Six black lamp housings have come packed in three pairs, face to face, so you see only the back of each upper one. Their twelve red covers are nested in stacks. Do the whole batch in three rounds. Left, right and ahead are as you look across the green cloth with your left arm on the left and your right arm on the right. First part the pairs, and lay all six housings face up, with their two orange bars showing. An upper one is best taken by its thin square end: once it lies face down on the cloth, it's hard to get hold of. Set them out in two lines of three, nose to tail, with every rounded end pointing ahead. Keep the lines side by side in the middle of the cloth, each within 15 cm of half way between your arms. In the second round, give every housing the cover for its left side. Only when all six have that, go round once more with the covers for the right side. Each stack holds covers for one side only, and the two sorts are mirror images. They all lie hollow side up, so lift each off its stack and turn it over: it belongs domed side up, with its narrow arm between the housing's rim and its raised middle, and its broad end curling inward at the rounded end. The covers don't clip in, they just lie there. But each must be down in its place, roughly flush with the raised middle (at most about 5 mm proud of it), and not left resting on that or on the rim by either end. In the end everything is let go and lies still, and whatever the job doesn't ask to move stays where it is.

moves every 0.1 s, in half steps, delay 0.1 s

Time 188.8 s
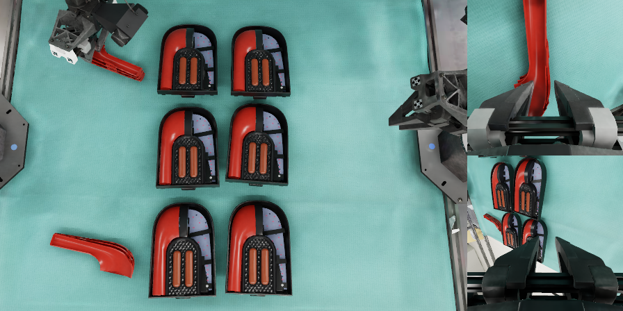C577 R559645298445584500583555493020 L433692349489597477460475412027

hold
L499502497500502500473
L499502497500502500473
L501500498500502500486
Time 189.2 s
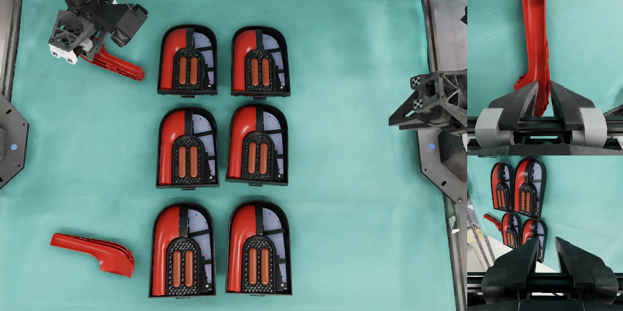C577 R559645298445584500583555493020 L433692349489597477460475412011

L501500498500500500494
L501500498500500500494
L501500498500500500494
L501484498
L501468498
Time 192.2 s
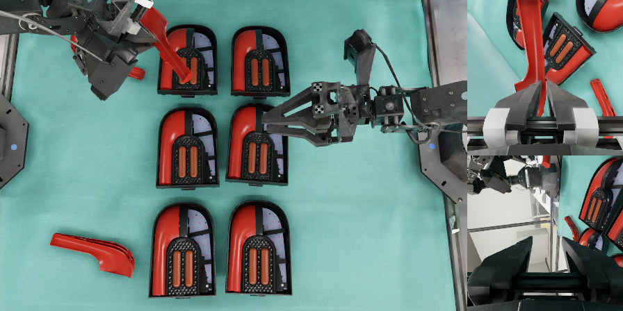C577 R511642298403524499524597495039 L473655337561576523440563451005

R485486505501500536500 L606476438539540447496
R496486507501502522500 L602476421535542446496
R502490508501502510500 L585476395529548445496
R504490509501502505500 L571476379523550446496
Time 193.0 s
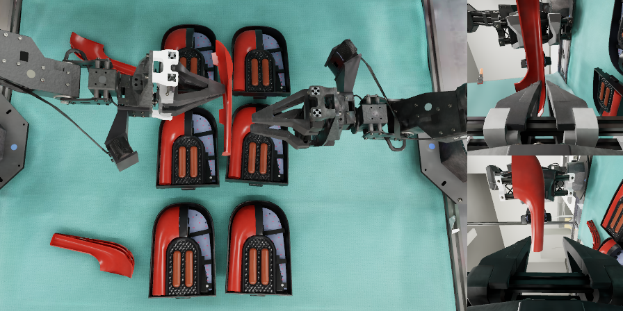C577 R508641298400504498504600496041 L499640308599517500483599500005

R502490504 L497520493
R502494501 L497520501
L497522501
L497522501
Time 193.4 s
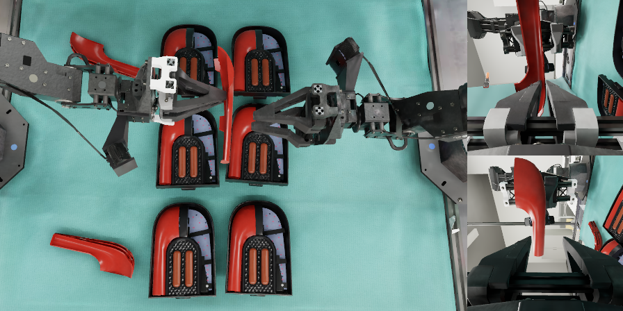C577 R508640298400503499503600496041 L499640306599514498486599501005

L497516501
L497508501
L499504502
hold
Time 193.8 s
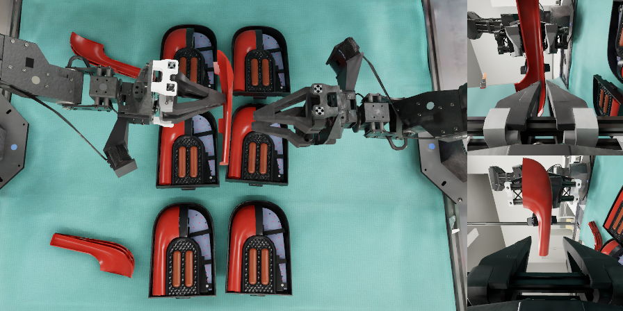C577 R508639298400503499503600496041 L499642306599516498484599500004

hold
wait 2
R486500496499500497500
R469498493496502495500
R450494490494502494500
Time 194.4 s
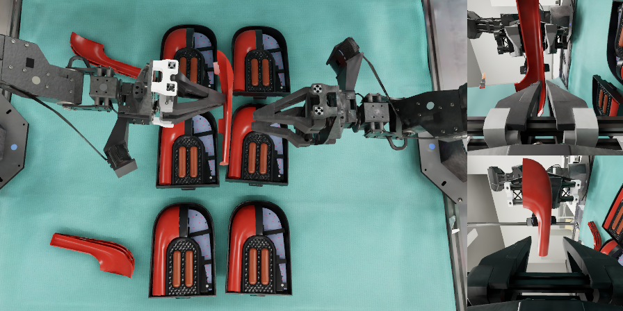C577 R507640299400504500504600496041 L499642306599516498484599500004

R435494484493500493500
R445496483496498495500
R462496486
R478496489
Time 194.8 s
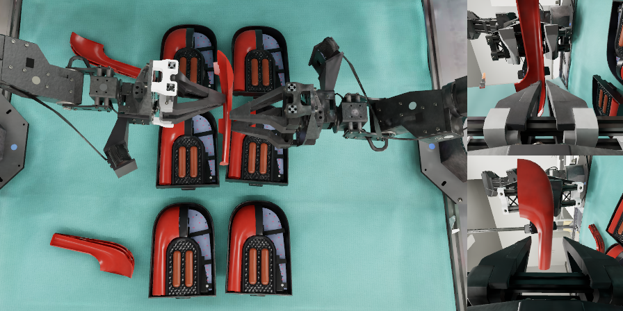C577 R499639298400507501507599493041 L499642306599516498484599500004

R486496492
R489498491
R489498491
R492496490497498501460
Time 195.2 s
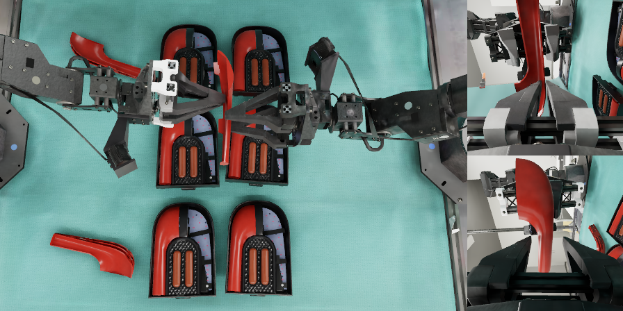C577 R498639298400508501508599493041 L499642306599516498484599500004

R492496490497498501460
R494498491497498501473
R495500492500498500482
R497498493500498500482
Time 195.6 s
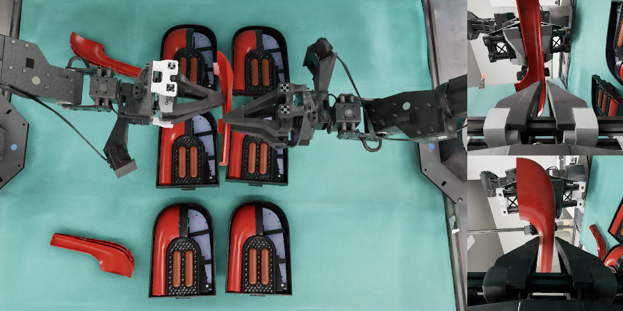C577 R497639298400508501508599493019 L499642306599516498484599500004

R497496493499498502482
R497496493 L503498499500500500514
R497496493 L503498499500500500506
R497496493
hold
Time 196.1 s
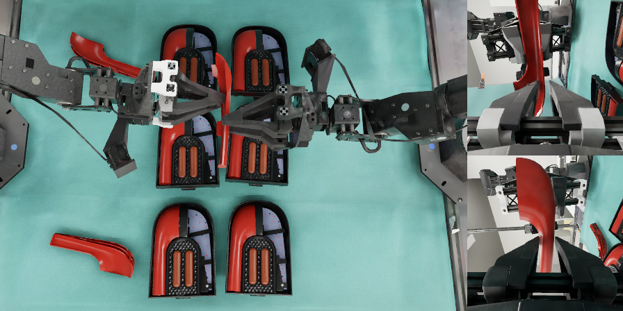C577 R497639297400507500507599492019 L499643306599516498484599500011

hold
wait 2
L479496508502498501506
L456494511501496503506
R499508525503508490490 L433504553496480518508
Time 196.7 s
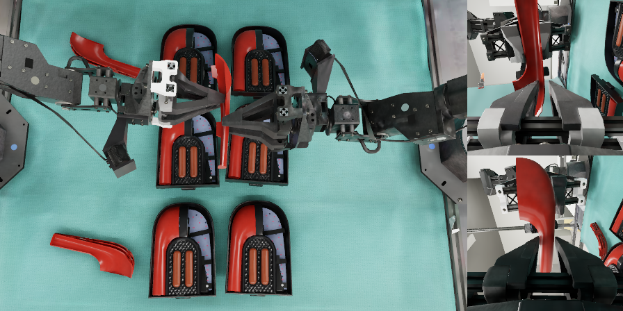C577 R497639297400507499507599492019 L497642306598517498483599500015

R499518548507516481490 L422514593493464531505
R506534590513526463490 L414528618486452546500
R513542625514534450490 L408536620480448551500
R535550631508530437490 L397540596471452555500
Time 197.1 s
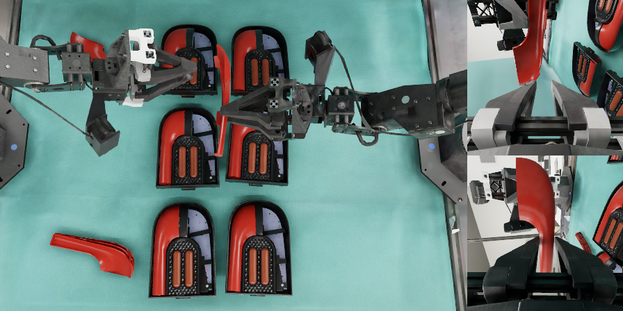C577 R497645308404526512526596497019 L484646324589541520462591486019

R552554623499524429490 L391536574465456554500
R567544590488508427490 L393532549457462551500
R573536561480494429490 L394532532453466551500
R572518525469476436490 L404534519448468550506
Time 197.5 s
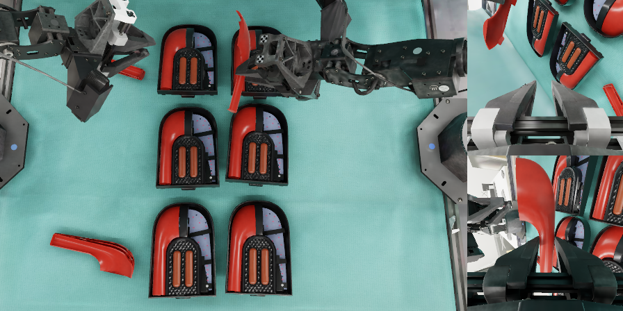C577 R504655324423561519561579493019 L467653334567569526443571458019

R566504503457468443490 L412536514448472550506
R558496498456464445490 L421542518450470551510
R551502501462460444490 L428550522449470553507
R544534532471470436490 L436562536452468555512
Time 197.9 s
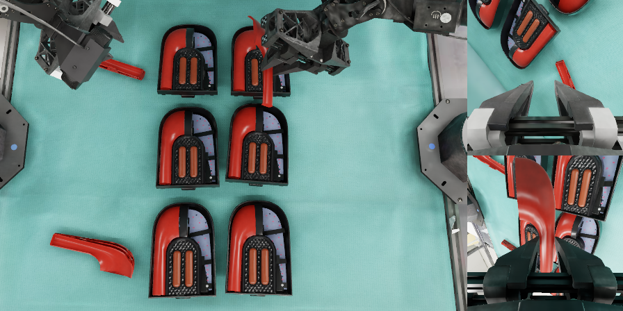C577 R515657326449585490586551494019 L452661337538592510437534430029

R537562558481480427490 L440570548454466556509
R534578575492492429490 L438578556458464557513
R536584576497498435490 L439582559461466556509
R527566552500500458490 L449564546470474542508
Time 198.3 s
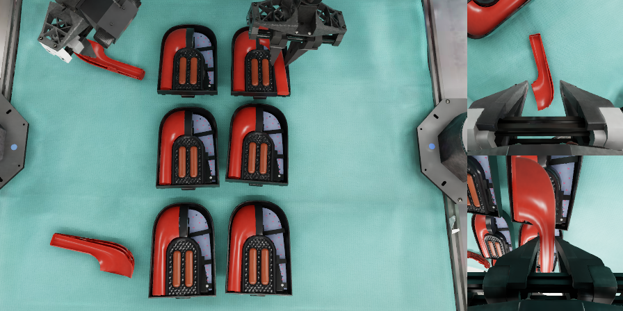C577 R520669334489597477599512502019 L442674345506599489451493413044

R518550528499502478490 L459546533479484531500
R508522510498502492490 L475522518488494516500
R506506506 L489508507496500507500
R505498503 L495500501
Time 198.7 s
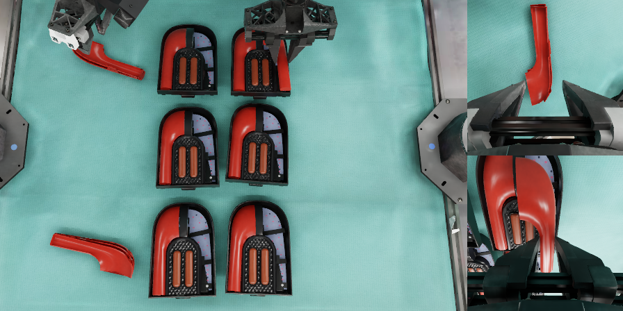C577 R523678339502597477600498503019 L436682351491597477463475411049

R506496501 L495500501
R505496503 L496500500
R505496503 L496500500
R503496502 L496500500
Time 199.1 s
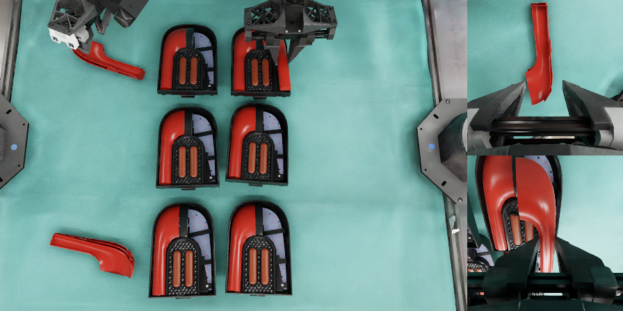C577 R523678339503597477600498503019 L436682351490597477463475411049

hold
hold
hold
hold
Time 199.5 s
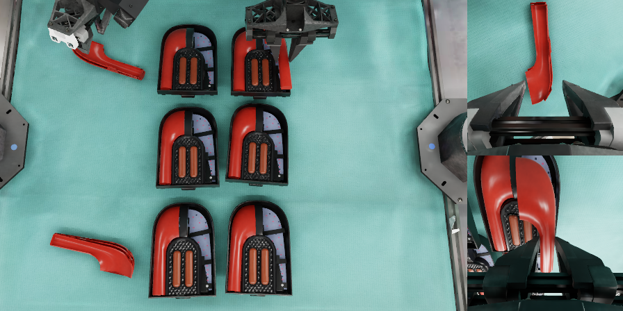C577 R523678340503597476600497502019 L436682351490597477463475411049

R500510504508502498490 L494512494500496500489
R500522512515502495490 L490524489500494500489
R499534513518500494490 L485544482499492502480
R502544504514496492490 L482560475497490501485
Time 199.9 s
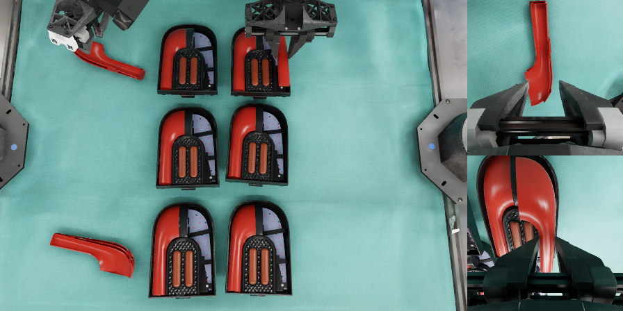C577 R523679343503598483600497498019 L435685350491597477464475410034

R503534495509496494490 L487546478497494501491
R505524491503496495490 L491536485
R506518490 L492532486
R507516488 L492526486
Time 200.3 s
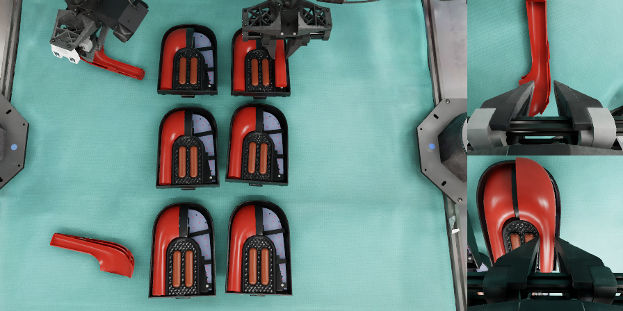C577 R522683344504599487600496499019 L434691348492597477466475409025

R506514487 L493518489
R508512484 L496510491
R507512481 L496508491
R507510481 L496506491
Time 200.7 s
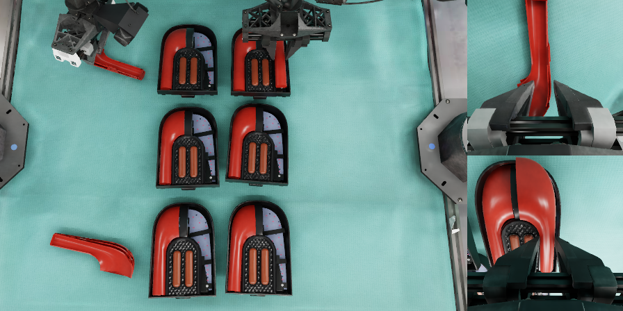C577 R522683343504599487600495499019 L434693348492597477466475409025

R504508482 L496506491
R505506484 L497504493
R506506487 L499504495
R507506488499498497514 L499502497499498502475
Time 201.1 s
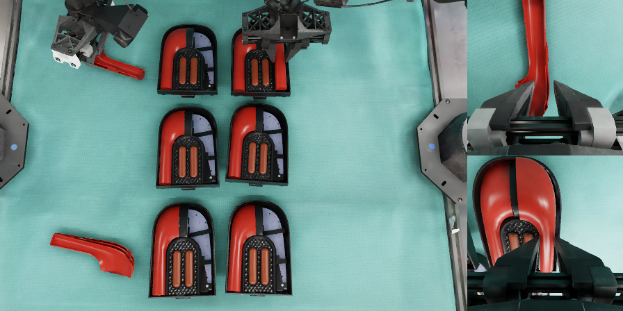C577 R522684343505599487600495499019 L433693347491597476466475409025

R507506488499498497512 L501502498500500500475
R506506487499498497510 L501500498500500500487
R503504490 L500500500500500500495
R501502494 L500500500500500500495
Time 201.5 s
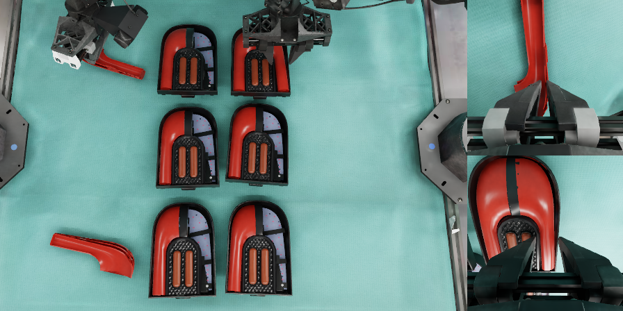C577 R523684341506599486600494499030 L433693347491597476467474409006

L500500500500500500495
R503484499500500500509 L500484500
R503468499500500500509 L500468500
R500456500500498500513 L502454501
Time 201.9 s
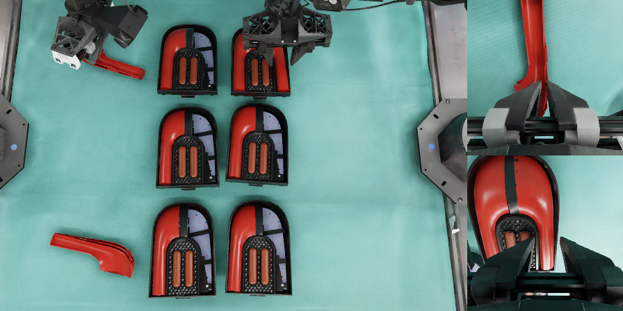C577 R523684341507599486600493500036 L432693347490596475467473409006

R496450502502498501508 L506444506
R491460504502500504505 L508458510
R490472505503500507500 L510472511505502496495
R490482505503500507500 L508482510
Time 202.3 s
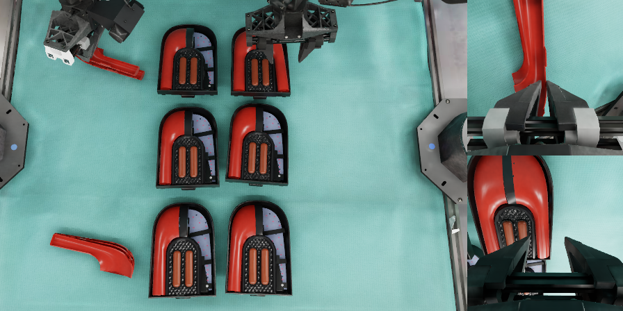C577 R525679340508599485600492501046 L432688346490596474468472410006

R490486505 L508486510
R491488506 L508486510
R492488505 L508486510
R491488504 L506490509
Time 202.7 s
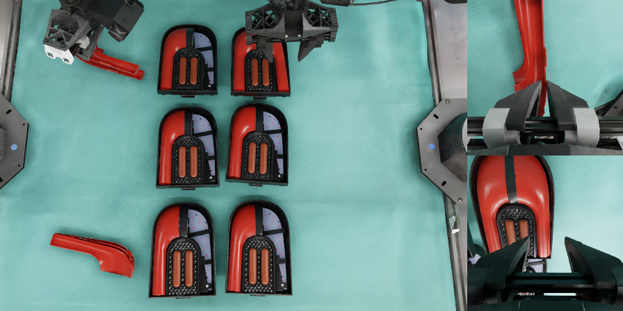C577 R524678340507599486600493500046 L432686346490596475467473410006

R493490503 L504494505
R496496502 L503498502
hold
hold
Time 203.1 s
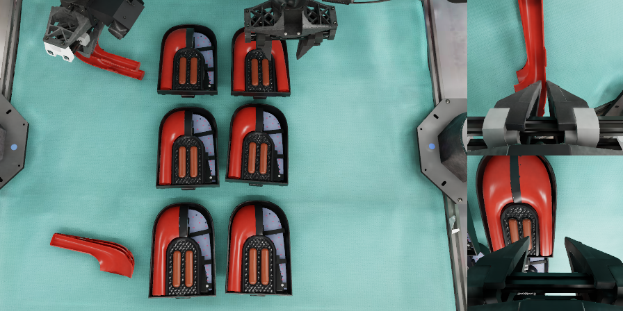C577 R523677341506599487600494500046 L433686347491597476467474409006

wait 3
R491484485500500512500
R479468469499500525500
R466448444505502550500 L516484496507506493495
R456440426509504566500 L533470492515512483495
R452444433516510573500 L563442477528526466495
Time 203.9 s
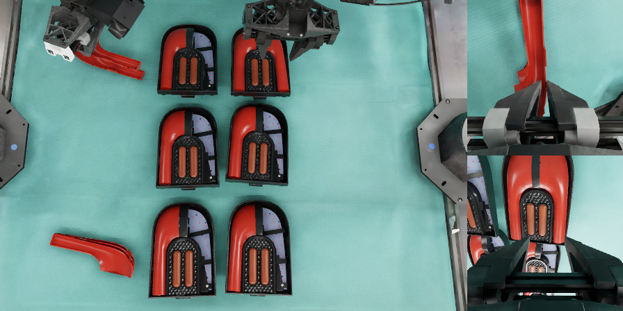C577 R518669336485598489599515498046 L434684347493597478465477409006

R452458448522516572500 L580424462535534454495
R456474464526522569500 L589420458541540448495
R458480472526524569500 L591426462542538446495
R464480466525520571500 L593438470546536448495
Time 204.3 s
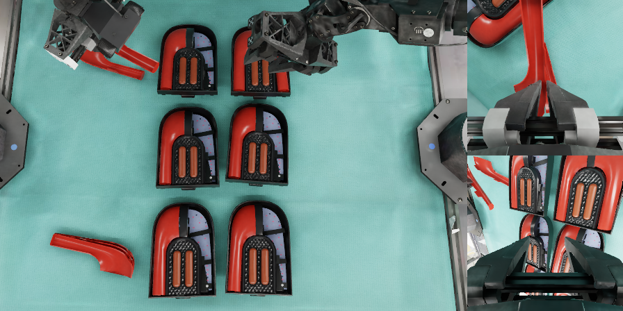C577 R507657327438578510578563494046 L451668341523597503443516419005

R474482470522516565500 L597446479548536448495
R486492473514508546500 L562470486531524468495
R491484450509494550500 L566474488531522468495
R493474428510484560500 L580472488538526460495
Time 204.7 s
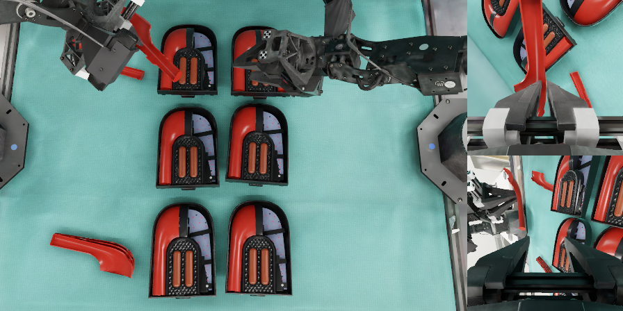C577 R503651323418552521552585494046 L464659338547587517438546436005

R505462393503474568500 L604466472546536451495
R519460376494466567500 L612464458546540448495
R527476395490468550500 L608470442541542448495
R529492417492472533500 L603474427537544447496
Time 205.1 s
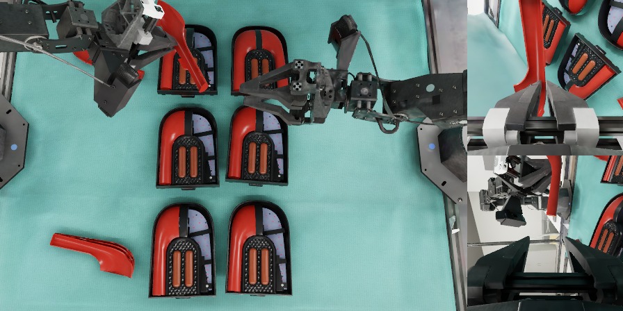C577 R505638304401509506508600497046 L484649332578558524449580469005

R523512455496484514500 L588476401531548446496
R514524478500492500500 L575476381525552447496
R507532493501498494500 L549484389516546458496
R505534496502498492500 L531490404511538467496
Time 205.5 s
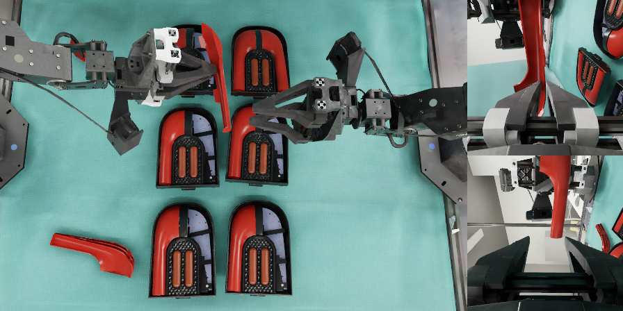C577 R507635299400500500500600496046 L497643316595530509470595494005

R505534496502498492500 L512502446503522483496
R505534496502498492500 L503512476499510495496
R504524498 L499518495
R503516499 L497520501
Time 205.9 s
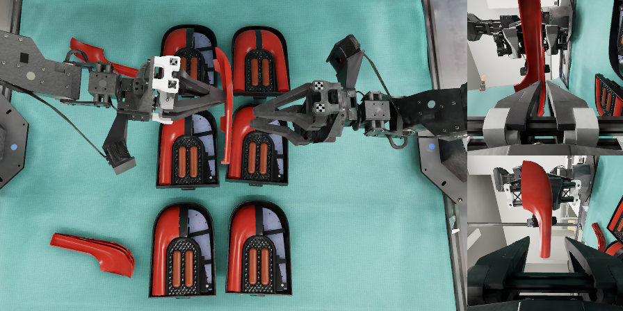C577 R508638299400502499502600496046 L499640306598518497482598502005

R503508499 L496520502
L497518501
L499514502
L499506502
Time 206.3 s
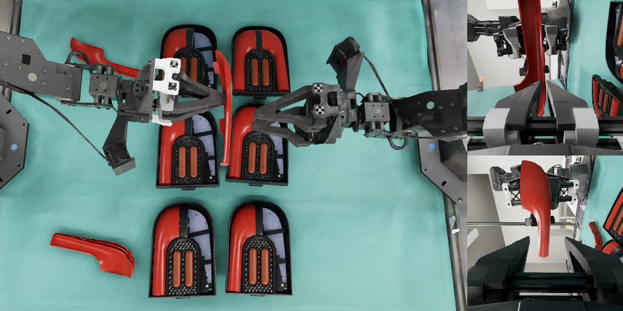C577 R508639298400503499503600496046 L499641306598519497481598501005

L499504502
hold
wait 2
R484498495499502495494
R470496488497502489494
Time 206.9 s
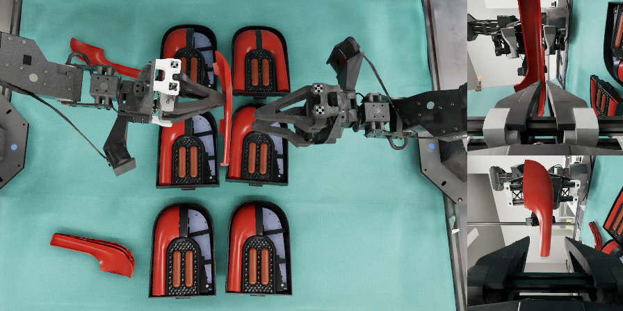C577 R508640298400504499504600496045 L499642306598519497481598500005

R449492480495500485494
R437486476495500485500
R448486485496500491500
R464488490
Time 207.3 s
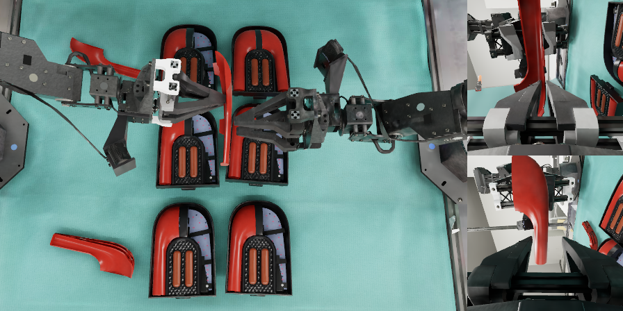C577 R501641296401513500513599494039 L499642306598519497481598500005

R479486496
R486488496
R490486497
R491484499
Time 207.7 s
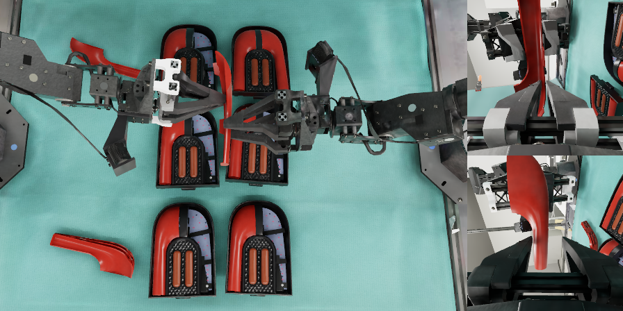C577 R498641296401515500515599494039 L499642306598519497481598500005

R492486498500500504462
R492486498500500504462
R497492498499500502476
R497496498500500500482 L502496501
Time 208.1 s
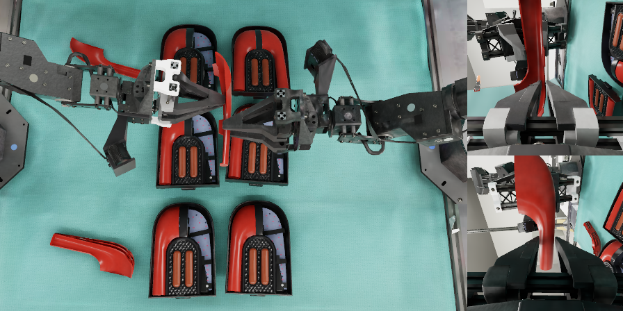C577 R497640296401514500514599494019 L499643306598520497480598500005

R497494498499500502482 L502496501
R498494499501500503482 L502496501
R499496497 L502496501501500498514
R499496497 L502496501501500498505
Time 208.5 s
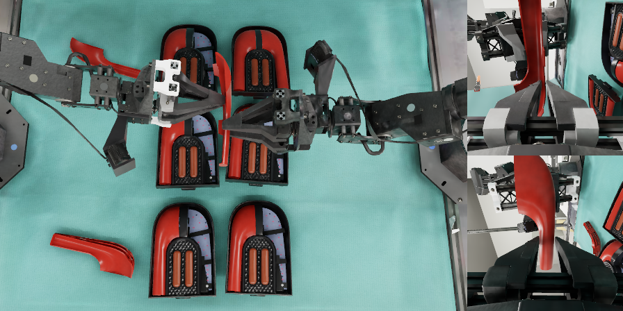C577 R497640296401514500514599493019 L499643306598520497480598500006

hold
hold
hold
hold
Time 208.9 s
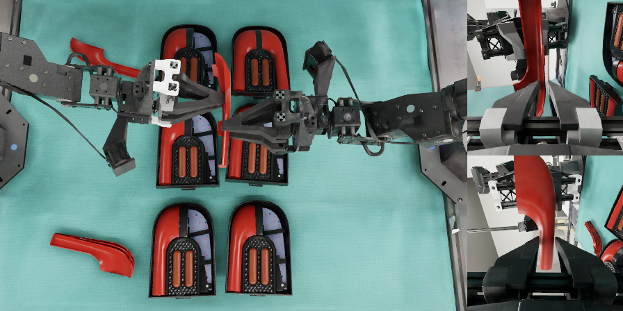C577 R497639295401513500513599494019 L499642306598519497481598500009

hold
L480496506499496502507
L457494513501494503507
R500508512500502488490 L433502553497478517509
R501518522500506477490 L422514590491464530505
R516530535499510455490 L412528613483452543500
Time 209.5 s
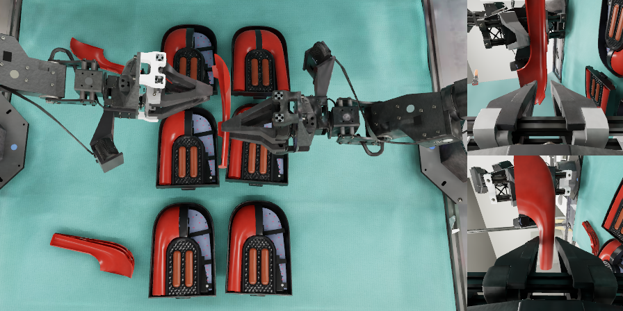C577 R497642295402520500520598494019 L491642313596527506473596497019

R528534545499512441490 L409536615477446549500
R546538535493506430490 L397542592468448553500
R560538520486500426490 L393540568462454552500
R569532502482492426490 L396536544455458550500
